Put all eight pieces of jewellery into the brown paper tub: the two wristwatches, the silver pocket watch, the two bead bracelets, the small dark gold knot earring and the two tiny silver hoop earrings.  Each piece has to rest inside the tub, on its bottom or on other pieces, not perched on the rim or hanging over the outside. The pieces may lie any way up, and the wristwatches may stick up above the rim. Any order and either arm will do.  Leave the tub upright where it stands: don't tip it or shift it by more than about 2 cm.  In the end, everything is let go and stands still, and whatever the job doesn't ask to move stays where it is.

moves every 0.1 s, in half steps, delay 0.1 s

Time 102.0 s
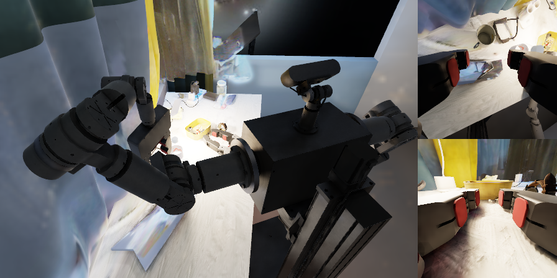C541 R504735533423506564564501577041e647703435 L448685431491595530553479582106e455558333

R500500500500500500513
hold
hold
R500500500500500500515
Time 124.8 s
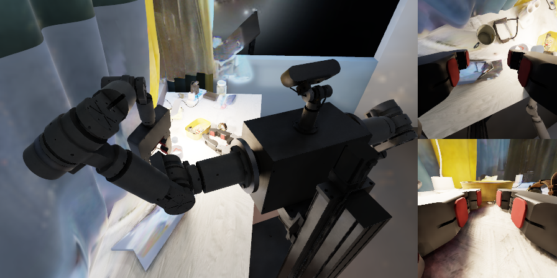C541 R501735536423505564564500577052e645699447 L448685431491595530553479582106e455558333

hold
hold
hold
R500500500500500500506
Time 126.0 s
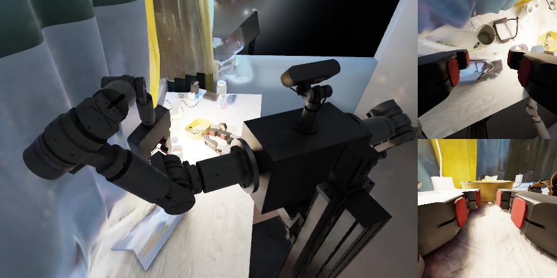C541 R501735536423505564564500577054e645699447 L448685431491595530553479582106e455558333

hold
hold
hold
hold
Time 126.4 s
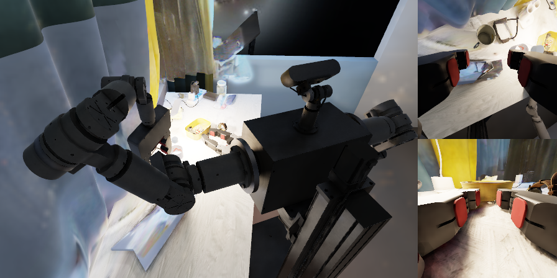C541 R501735536423505564564500577054e645699447 L448685431491595530553479582106e455558333

hold
hold
R500500500500500500505
hold
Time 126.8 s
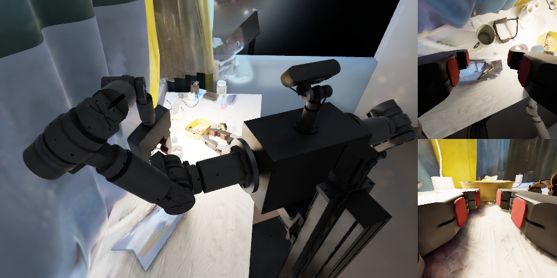C541 R501735536423505564564500577053e645699447 L448685431491595530553479582106e455558333

hold
hold
R500498500500500500506
hold
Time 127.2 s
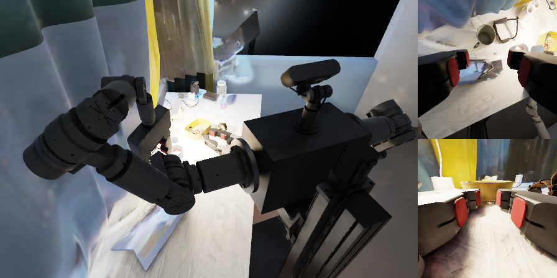C541 R501735536423505564564500577053e645699447 L448685431491595530553479582106e455558333

hold
R500500500500500500505
hold
hold
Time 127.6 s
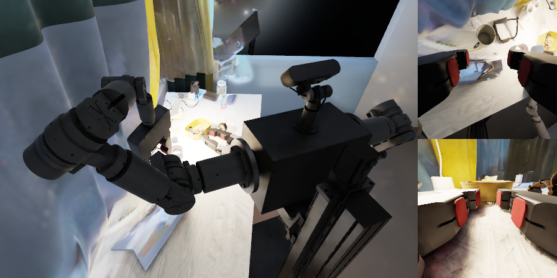C541 R501735536423505564564500577052e646699447 L448685431491595530553479582106e455558333

hold
R498500500500500500505
hold
hold
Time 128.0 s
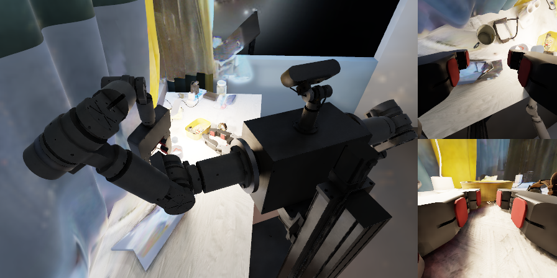C541 R501735536423505564564500577050e645699447 L448685431491595530553479582106e455558333

R500500500500500500506
hold
hold
R500500500500500500507
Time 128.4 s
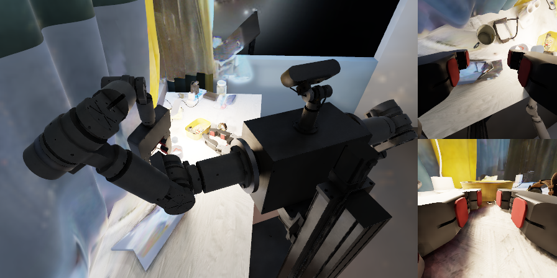C541 R501735536423505564564500577051e645699447 L448685431491595530553479582106e455558333

hold
hold
R500500500500500500505
R500500500500500500505
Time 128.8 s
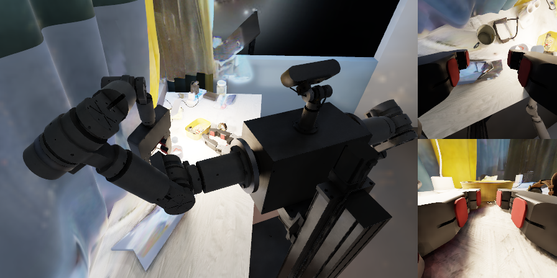C541 R501735536423505564564500577053e645699447 L448685431491595530553479582106e455558333

hold
hold
R500500500500500500506
hold
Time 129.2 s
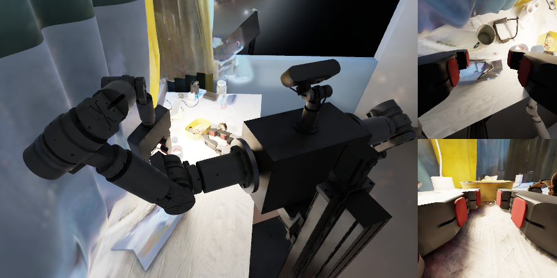C541 R501735536423505564564500577053e645699447 L448685431491595530553479582106e455558333

hold
hold
R500500500500500500505
hold
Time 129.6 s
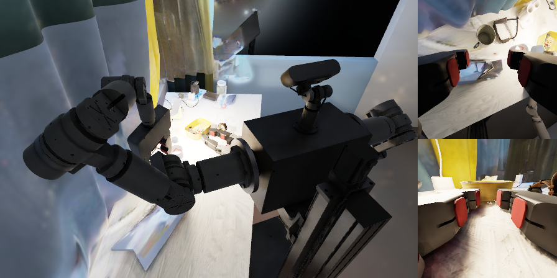C541 R501735536423505564564500577053e645699447 L448685431491595530553479582106e455558333

hold
R500500500500500500505
hold
hold
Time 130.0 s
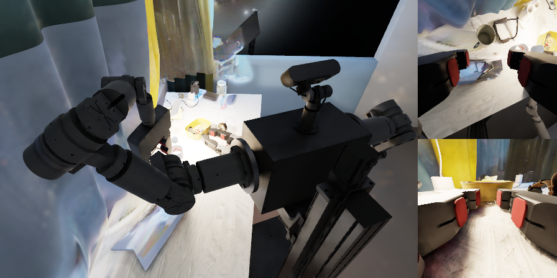C541 R501735536423505564564500577051e645699447 L448685431491595530553479582106e455558333

hold
R500500500500500500505
hold
hold
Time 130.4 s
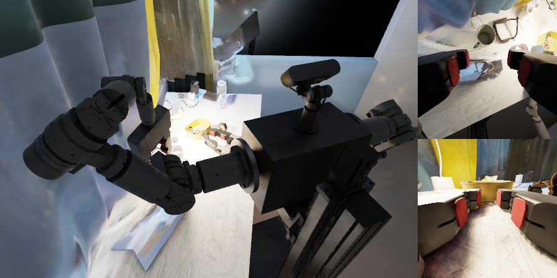C541 R501735536423505564564500577051e645699447 L448685431491595530553479582106e455558333

R500500500500500500507
hold
hold
R500500500500500500505
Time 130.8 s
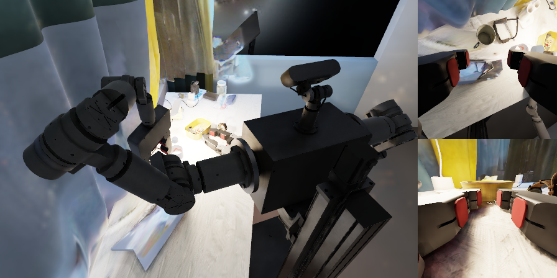C541 R501735536423505564564500577052e645699447 L448685431491595530553479582106e455558333

hold
hold
hold
R500500500500500500460
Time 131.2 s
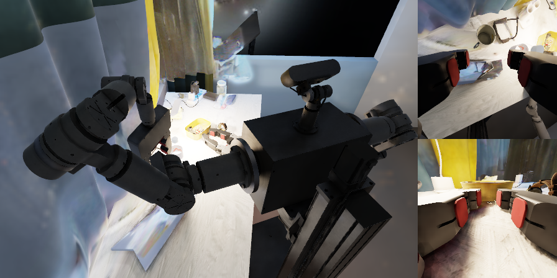C541 R501735536423505564564501577052e645699447 L448685431491595530553479582106e455558333

R500500502500500500460
R500498502500500500496
hold
hold
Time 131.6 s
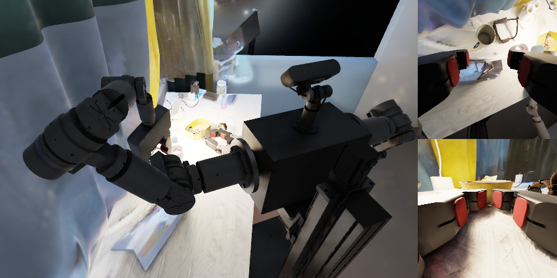C541 R501735536423505564564501577003e646699447 L448685431491595530553479582106e455558333

R500494500
R500486500
R500470500
R500456500
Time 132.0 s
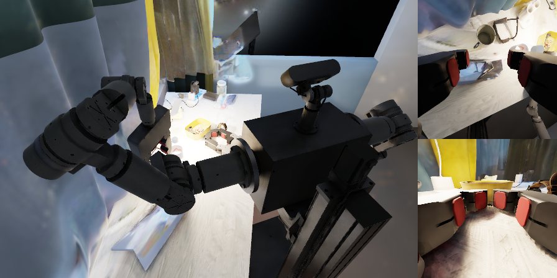C541 R501734536423506564564501577002e646700446 L448685431491595530553479582106e455558333

R504454498493500493498
R506460497487500487498
R505464492484500484498e475508413
R505470488480500482498e491498489
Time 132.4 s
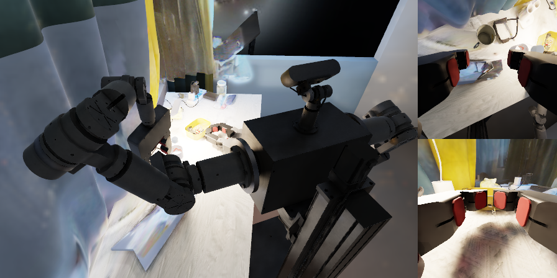C541 R502725536424513564564499576002e648703437 L448685431491595530553479582106e455558333

R505472486474498477498e501490552
R501488472469494469498e495478590
R491506451467490466498e485470601
R486512438469486467498e475462600
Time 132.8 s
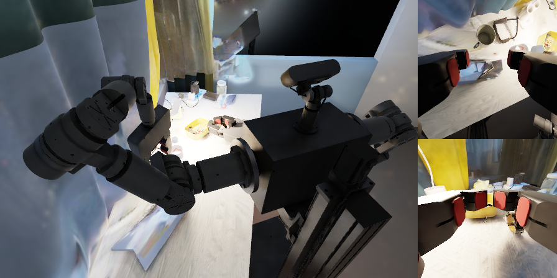C541 R507715541429525566569501573002e646702440 L448685431491595530553479582106e455558333

R486516446480488478498e483472563
R496502483495496493498
hold
hold
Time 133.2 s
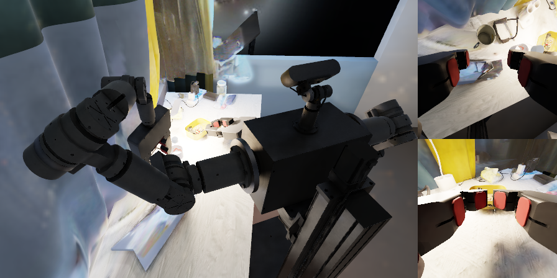C541 R504717533429541558564501577002e644697452 L448685431491595530553479582106e455558333

hold
hold
R489500505498494500498
R481502510496490500498
R461500524492482497498
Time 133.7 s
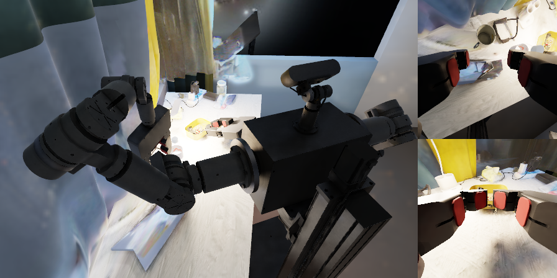C541 R503718534428542556562502578002e644695456 L448685431491595530553479582106e455558333

R442502534486472495498e499420627
R433496541485468492498e493386644
R435498543485468492498
R446508535488476495498
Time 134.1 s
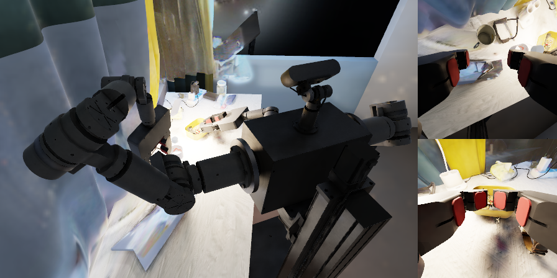C541 R492720541421550536545507589002e642679477 L448685431491595530553479582106e455558333

R455520525490482497498e466348573
R476528514496490498498e482366558
R503536530e488414533
R511518529
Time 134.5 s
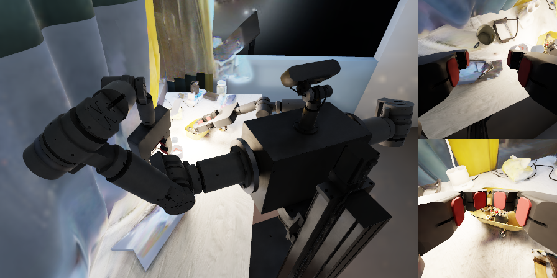C541 R484724544419553525535510593002e636655489 L448685431491595530553479582106e455558333

R502504504
hold
hold
hold
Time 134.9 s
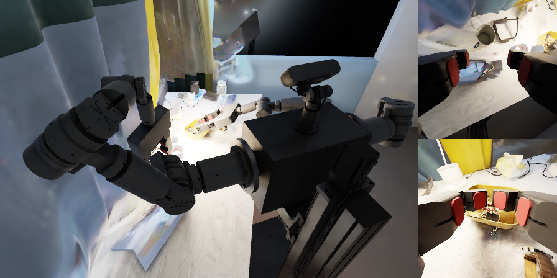C541 R485726546420554526536509593002e635652490 L448685431491595530553479582106e455558333

hold
R500500500498500500528
R500500500500500500528
R500500500500500500526
hold
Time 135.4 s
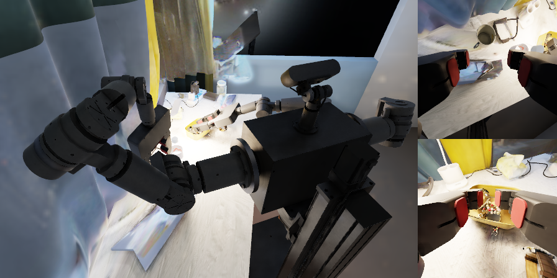C541 R485726546420554526536510593037e636652490 L448685431491595530553479582106e455558333

R506486499
R510472497500500500508
R531448495500500500523
R549430489
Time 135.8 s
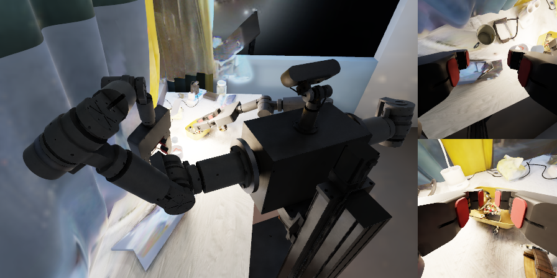C541 R486722544419554525536510593035e640653492 L448685431491595530553479582106e455558333

R587446497506508501540
R620468503510516501540
R640492509512520499540e615596476
R642502509512520499540e603604457
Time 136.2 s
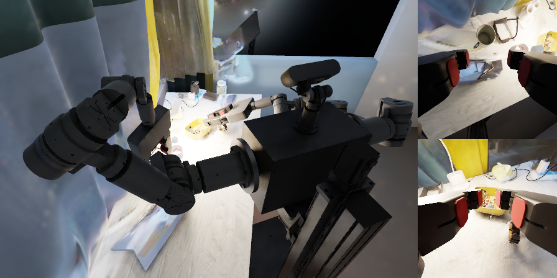C541 R505712542421552532542507591065e660660494 L448685431491595530553479582106e455558333

R626516511510516499522
R610528508508512499530
R574528504504508498510
R544524503
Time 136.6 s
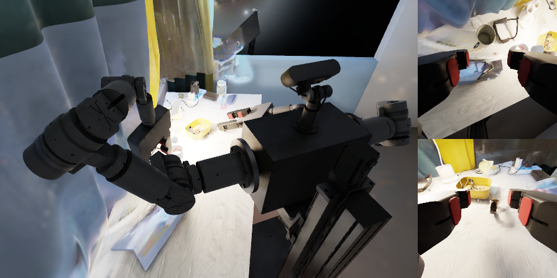C541 R531717543426550544551501586106e679675487 L448685431491595530553479582106e455558333

R520514504
R504502500
hold
hold
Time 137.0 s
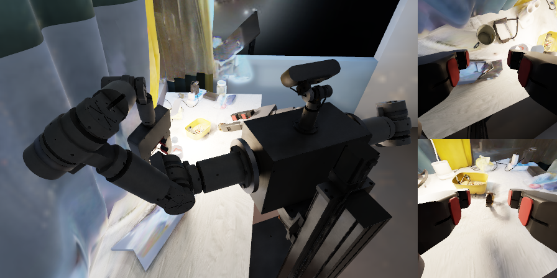C541 R533718543426550544552501586106e682676485 L448685431491595530553479582106e455558333

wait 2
R493508505
R487518511
R489516509
R487514509
R483516512
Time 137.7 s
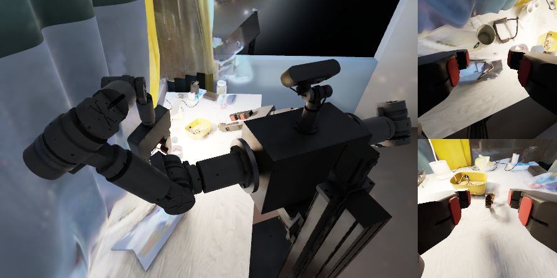C541 R531720545426550544552501586106e680677485 L448685431491595530553479582106e455558333

R483518512
R481518512
R481516512
R485514508
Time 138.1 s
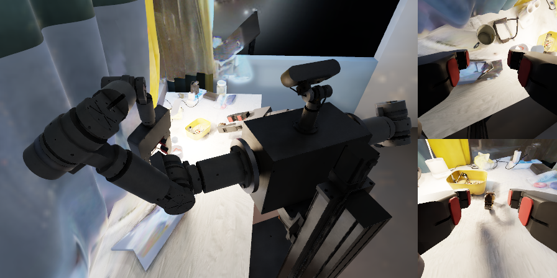C541 R527724548426550544552501586106e676678485 L448685431491595530553479582106e455558333

R483510510
R479508512
R483504510
R492502503500500500460
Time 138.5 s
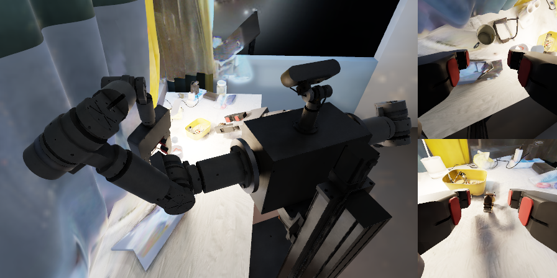C541 R524726550426550544552501586106e673678485 L448685431491595530553479582106e455558333

R498500500500500500460
R500500500500500500460
R500500500500500500460
R500502500500500500487
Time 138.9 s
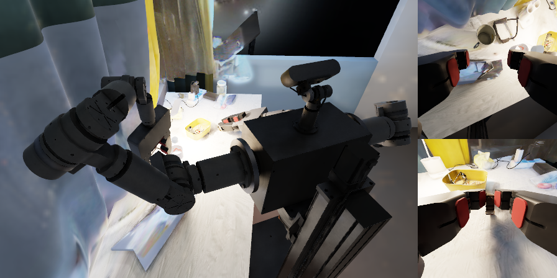C541 R523726550426550544552501586021e672678485 L448685431491595530553479582106e455558333

R500500500500500500483
hold
hold
hold
